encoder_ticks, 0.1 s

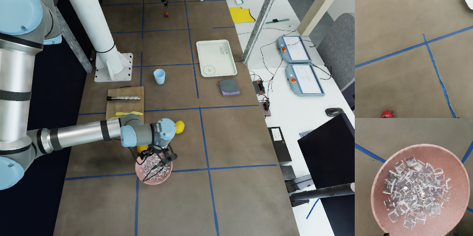R joints 74 -109 112 -97 136 70, 294 -735 156, -27 1 -96, -84 -48 24, 88. L joints -50 -85 -122 -106 -113 -35, 431 470 195, 20 0 -98, -34 -94 -7, 87. Camera 405 -1012 1057, 3 46 -89, 100 -7 -1
2890,802,3317,946,3595,2840,88,1475,1080,661,844,758,1648,87

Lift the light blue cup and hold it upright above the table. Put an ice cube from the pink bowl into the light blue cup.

2890,802,3317,946,3595,2840,88,1579,1088,604,778,815,1555,87
